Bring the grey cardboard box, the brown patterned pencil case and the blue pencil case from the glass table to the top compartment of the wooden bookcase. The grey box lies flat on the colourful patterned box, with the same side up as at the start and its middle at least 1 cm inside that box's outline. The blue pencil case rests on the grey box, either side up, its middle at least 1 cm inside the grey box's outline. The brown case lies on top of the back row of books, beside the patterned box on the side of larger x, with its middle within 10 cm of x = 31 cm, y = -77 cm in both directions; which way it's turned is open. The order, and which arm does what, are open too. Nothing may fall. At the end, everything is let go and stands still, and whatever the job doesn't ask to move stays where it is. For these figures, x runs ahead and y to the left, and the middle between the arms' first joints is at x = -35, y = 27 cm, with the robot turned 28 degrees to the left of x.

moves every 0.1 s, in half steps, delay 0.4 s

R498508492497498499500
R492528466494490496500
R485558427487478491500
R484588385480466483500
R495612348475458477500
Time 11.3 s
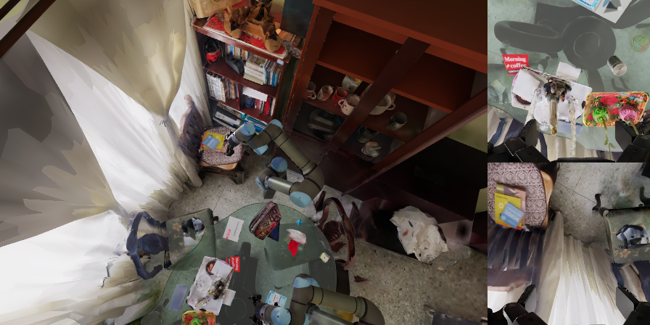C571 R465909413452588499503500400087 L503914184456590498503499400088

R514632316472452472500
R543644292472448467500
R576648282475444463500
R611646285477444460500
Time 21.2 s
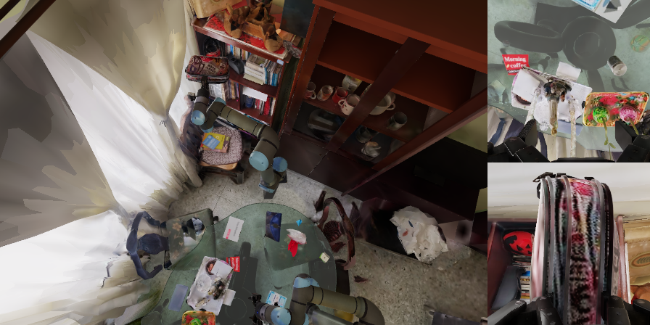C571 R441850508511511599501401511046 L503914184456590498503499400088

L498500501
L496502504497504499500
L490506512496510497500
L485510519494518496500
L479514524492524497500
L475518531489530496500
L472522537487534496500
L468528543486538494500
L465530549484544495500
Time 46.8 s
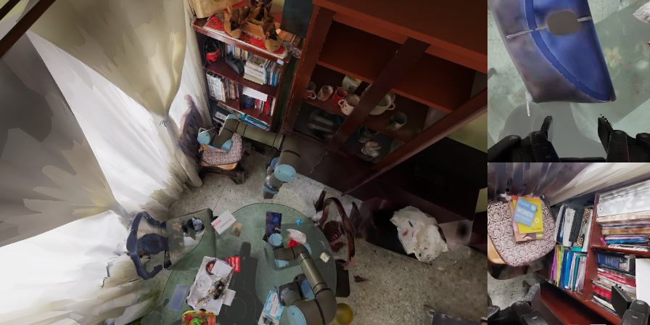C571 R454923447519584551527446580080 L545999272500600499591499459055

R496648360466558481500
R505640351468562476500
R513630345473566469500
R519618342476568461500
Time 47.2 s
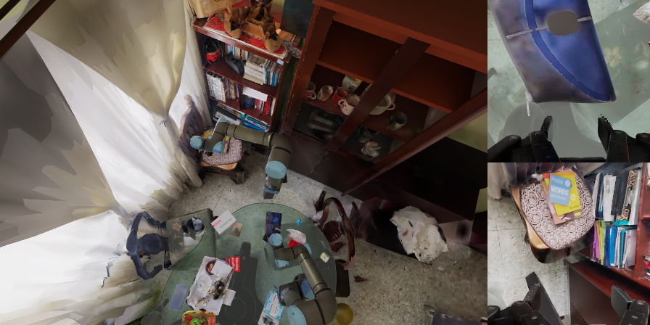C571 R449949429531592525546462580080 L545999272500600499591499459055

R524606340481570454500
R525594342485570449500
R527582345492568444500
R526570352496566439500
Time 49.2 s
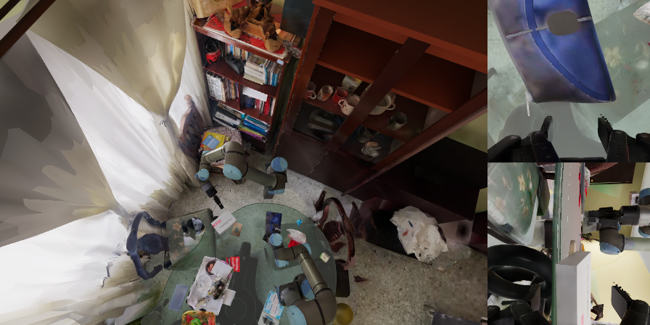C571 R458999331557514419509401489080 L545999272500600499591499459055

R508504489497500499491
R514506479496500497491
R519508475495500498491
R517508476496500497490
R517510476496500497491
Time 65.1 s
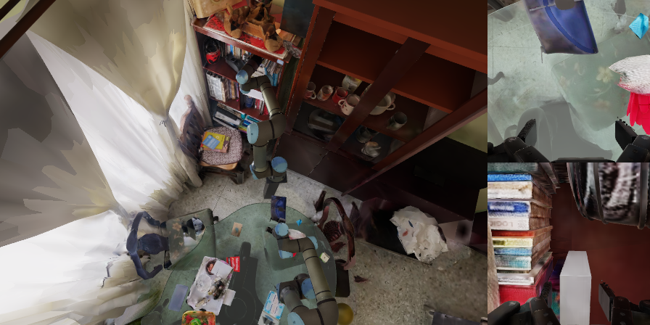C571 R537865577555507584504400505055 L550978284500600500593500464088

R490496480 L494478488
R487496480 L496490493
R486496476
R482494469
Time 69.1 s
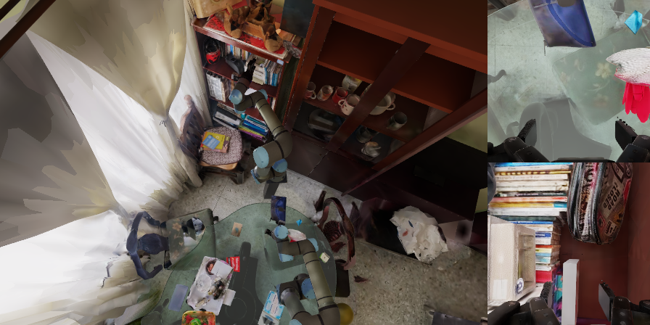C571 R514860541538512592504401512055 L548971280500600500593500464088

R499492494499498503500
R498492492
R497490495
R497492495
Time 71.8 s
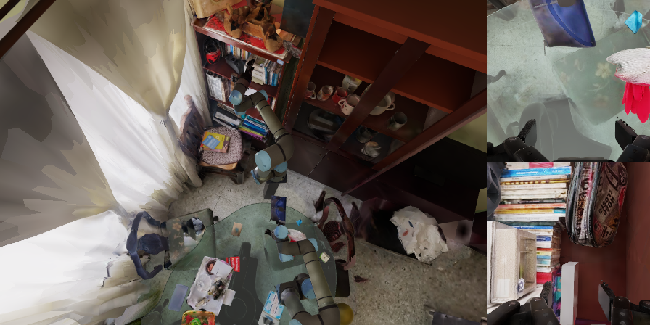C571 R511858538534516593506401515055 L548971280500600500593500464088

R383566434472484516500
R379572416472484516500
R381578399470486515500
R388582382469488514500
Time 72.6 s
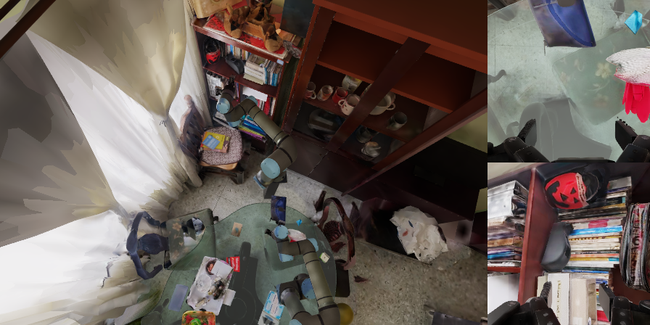C571 R477877517514545588517411542055 L548971280500600500593500464088

R465564352474500497500
R481554361479502497500
R495546375482502496500
R504538393486502494500
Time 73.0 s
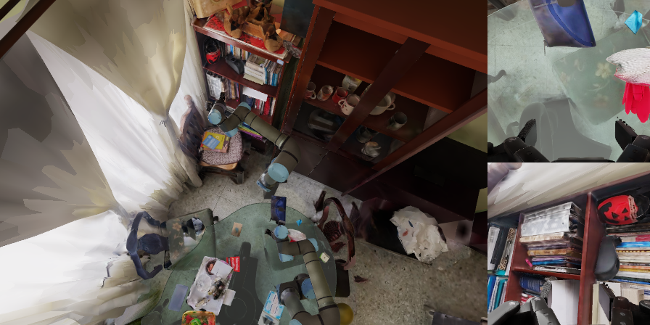C571 R463892491509562578518422560055 L548971280500600500593500464088

R508528411490502494500
R509520435493502495500
R506512459
R503506483
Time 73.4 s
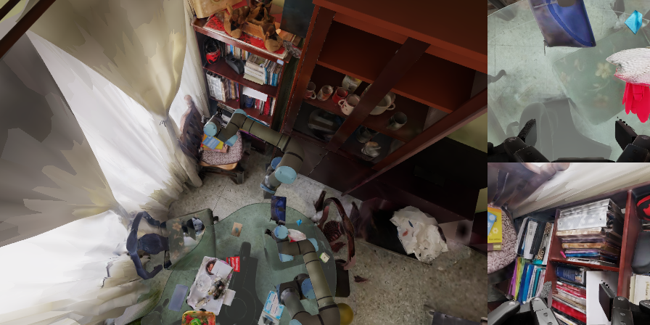C571 R459901467511572569517430570055 L548971280500600500593500464088

R500502496
hold
hold
hold
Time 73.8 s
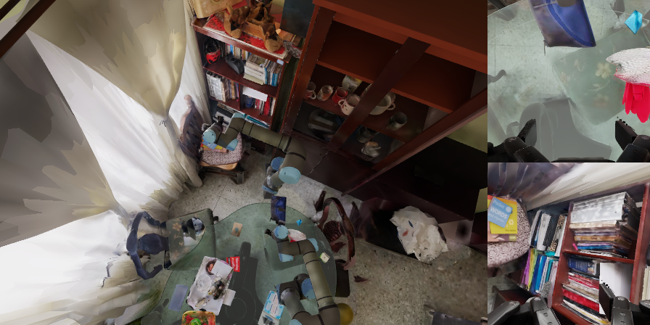C571 R461905456514574566516433572055 L548971280500600500593500464088

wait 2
R499506498497502499500
R494526492496504500500
R489556483491508500500
R484588472487512500500
R484616459482516500500
R486642446479522497500
R493662434478526496500
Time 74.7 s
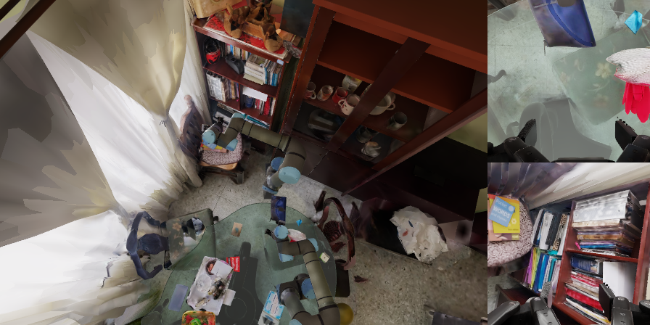C571 R460907455515575564517434573055 L548971280500600500593500464088

R505676421477532494500
R520686407478538491500
R535688397479544486500
R554688385481548480500
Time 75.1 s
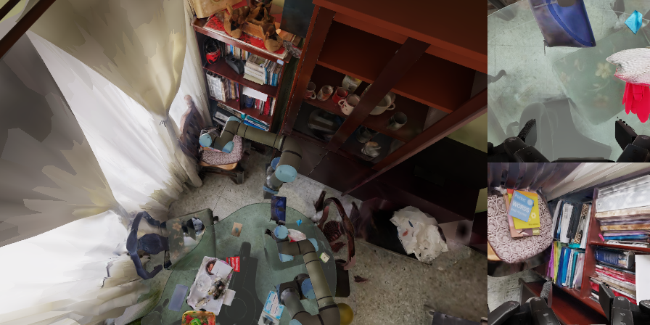C571 R458929448522582553525442578055 L548971280500600500593500464088

R573682375484552477500
R592672368486554473500
R609658366493556468500
R623638363498558461500
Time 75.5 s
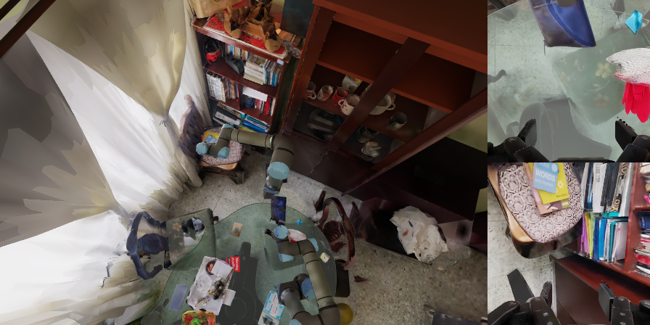C571 R462962431538586534541451577055 L548971280500600500593500464088

R635618364505558457500
R641596368509556455500
R644576373514554453500
R643556380518550448500
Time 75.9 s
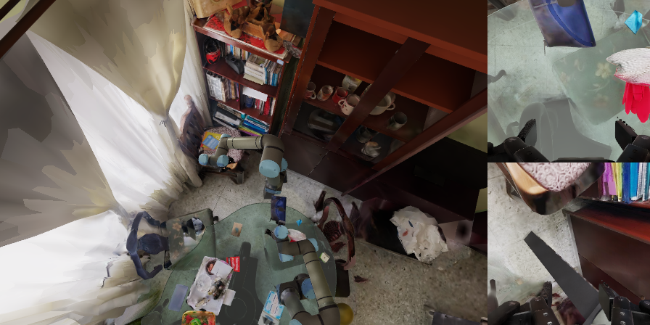C571 R479992407560579511557448564055 L548971280500600500593500464088

R639536389523546448500
R633520399526540449500
R622508409527536451500
R610500422525530452500
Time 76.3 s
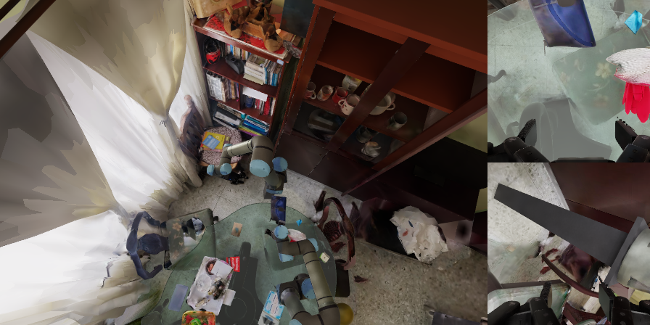C571 R504999384580559490557428539055 L548971280500600500593500464088

R596492433523524457500
R579488444521520462500
R563486457519514470500
R546488468515510477500
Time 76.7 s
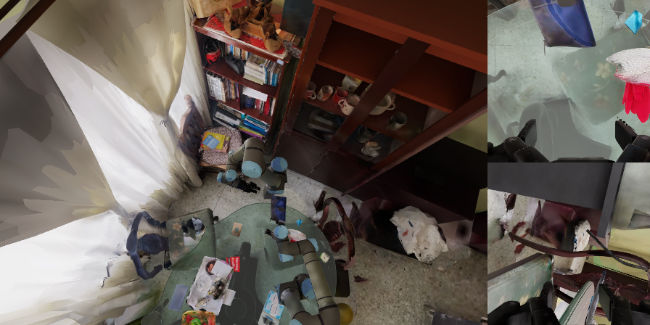C571 R527999366591534475538409514055 L548971280500600500593500464088

R529492481509506487500
R512496492504502494500
hold
hold
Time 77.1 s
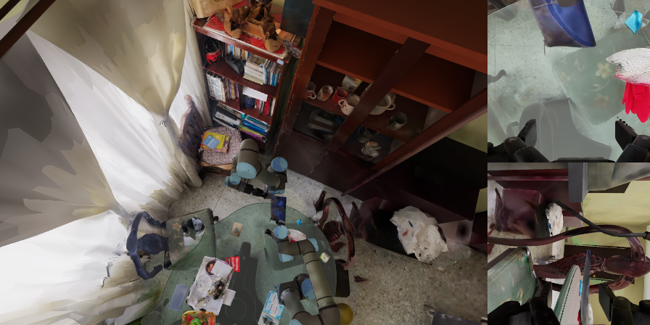C571 R541999356593517467518402498055 L548971280500600500593500464088

hold
hold
R512502496
R523504493
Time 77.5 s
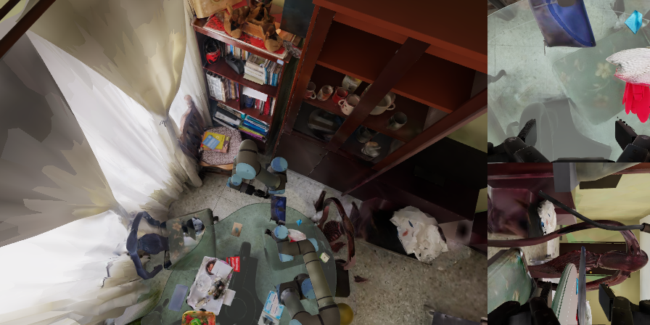C571 R544999355593514466513401495055 L548971280500600500593500464088

R530506489
R529506490499502498506
R529504487499502498506
R529504490500502500506
R529504487
R529506490
R526504489
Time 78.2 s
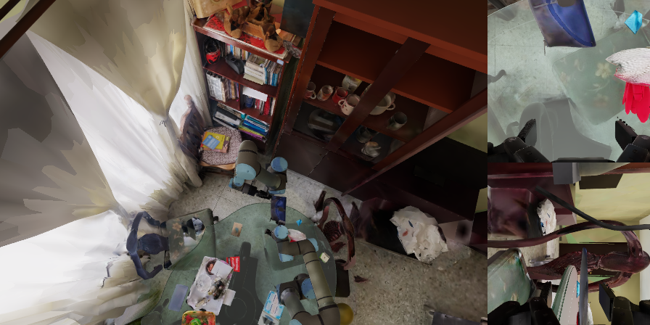C571 R548999353593514466513401496058 L548971280500600500593500464088

R515502495502500499460
R505500497501500497460
R500500500499500498460
R500500500500500500460
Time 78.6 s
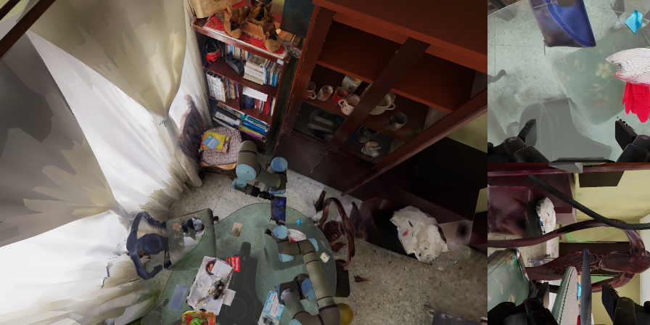C571 R554999351593514466513401495061 L548971280500600500593500464088

R500502500500500500470
R500502500501500502478
R500500500500500500478
R500500500500500500478
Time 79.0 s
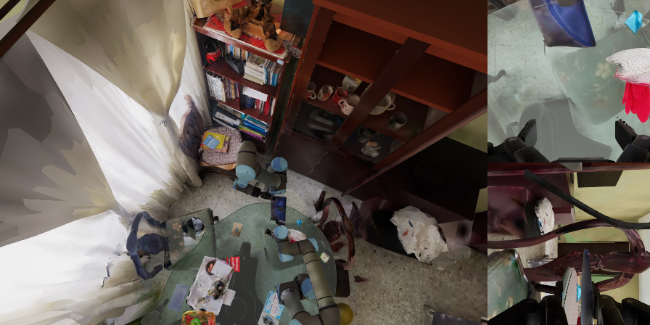C571 R555999351593513466512401495026 L548971280500600500593500464088

hold
hold
hold
hold
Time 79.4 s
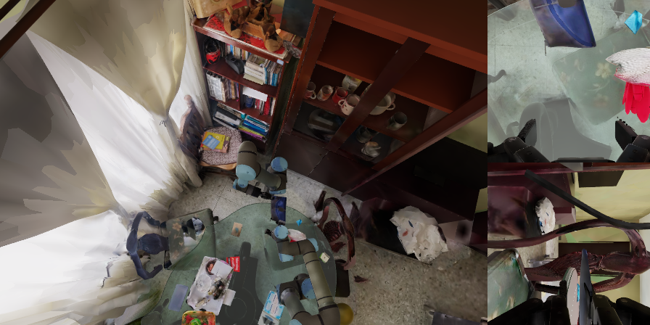C571 R555999351593513466513401495021 L548971280500600500593500464088

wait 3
R500498500
R477480489
R452462480
R418442475502494508490
R404434479504488512490
R392430485505482518490
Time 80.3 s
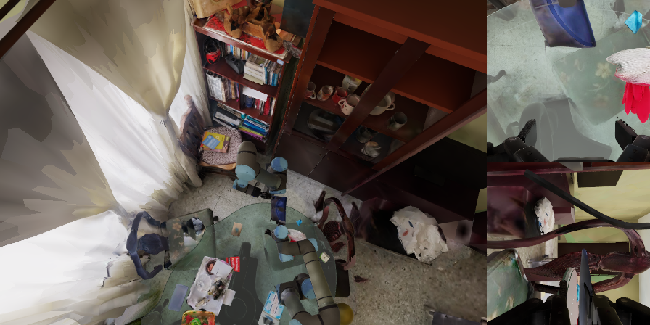C571 R555999351593513466512401495021 L548971280500600500593500464088

R391430488505482518490
R391428497503478519490
R392426503503476519490
R396424521503472519490
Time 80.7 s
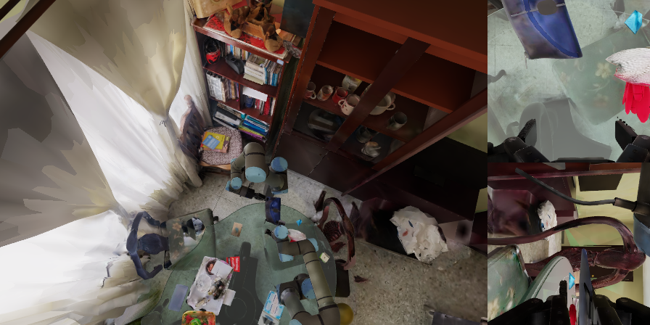C571 R541999347594517470517402495021 L548971280500600500593500464088

R400422533501472520490
R410422557499468516490
R416422569497466517490
R428424584497462515490
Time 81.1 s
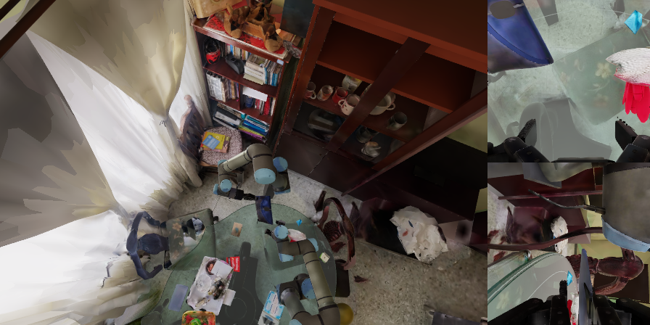C571 R521989347594529484528404496021 L548971280500600500593500464088

R433426590497462515490
R438428594496462513490
R436428595496464513490
R436426595496462513490
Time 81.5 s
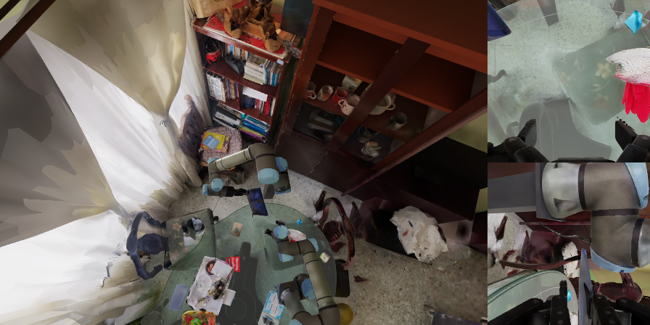C571 R505975357592539503538408503021 L548971280500600500593500464088

R437426597496462513490
R442426599496462513490
R445426600495464512490
R453424602496462511490
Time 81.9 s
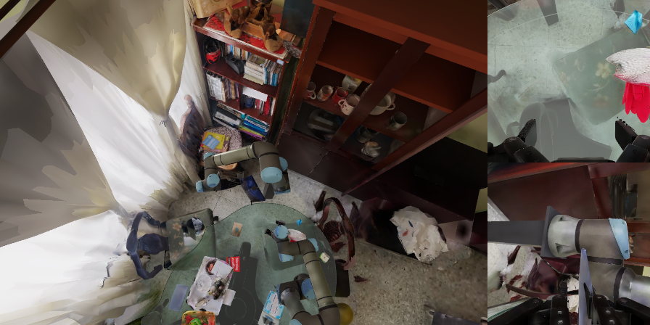C571 R493962373585546523544412516021 L548971280500600500593500464088

R457424605496462511490
R467424607496462509490
R469424608496462509490
R477424610496462506490
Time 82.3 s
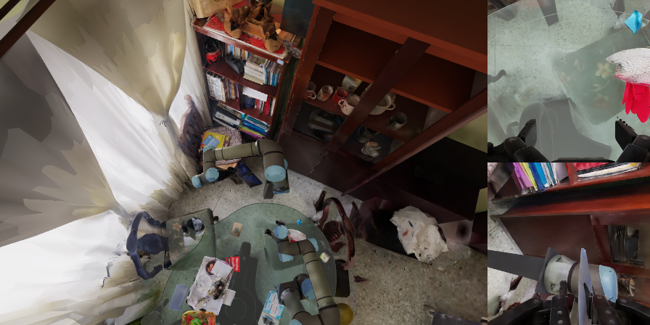C571 R483949391574553541545416529021 L548971280500600500593500464088

R483424612496462506490
R492426612496464504490
R498426611496464504490
R505426612497466504490
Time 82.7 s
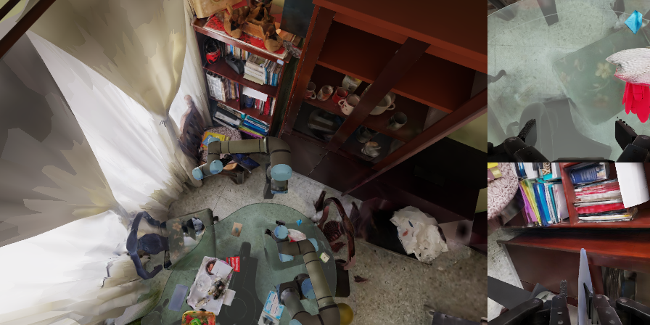C571 R476935410559558556541419542021 L548971280500600500593500464088

R508426613498468501490
R510426612502472499490
R511426611504474498490
R516426611508478498490
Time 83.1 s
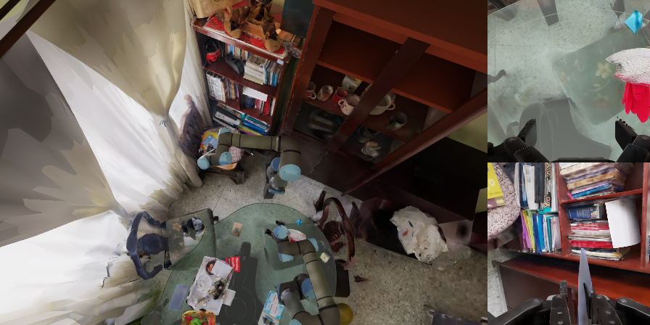C571 R475922430543561566532421552021 L548971280500600500593500464088

R519424612508482498490
R522426610512488496490
R524424609513490495490
R528426609517494494490
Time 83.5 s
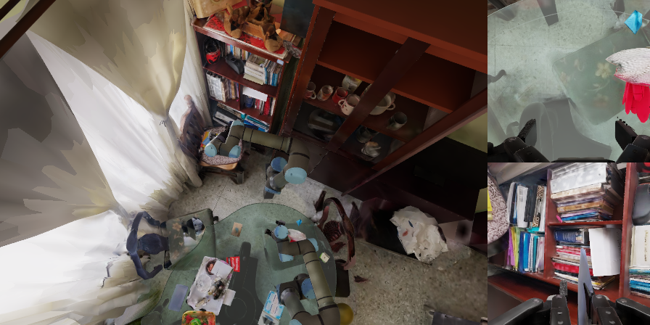C571 R476909450531561573522421556021 L548971280500600500593500464088

R528424609519496493490
R530426608521502492490
R532426607523502493490
R533426609523504493490
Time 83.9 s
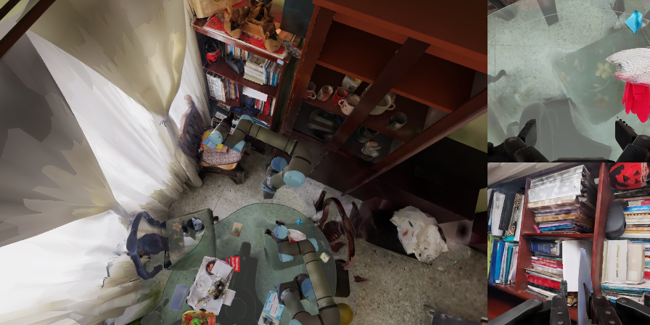C571 R480895470526554580516416552021 L548971280500600500593500464088

R535426608523504493490
R533428609523504493490
R534424606523504493490
R532424607523504493490
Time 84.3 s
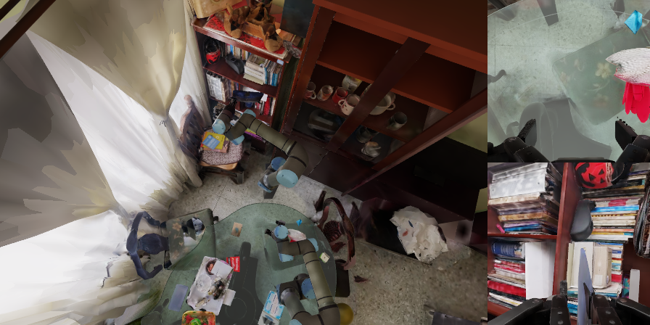C571 R485882490528542586512409540021 L548971280500600500593500464088

R531426605521504494490
R527438589520502495490
R523448571515502495490
R511472539509502495490
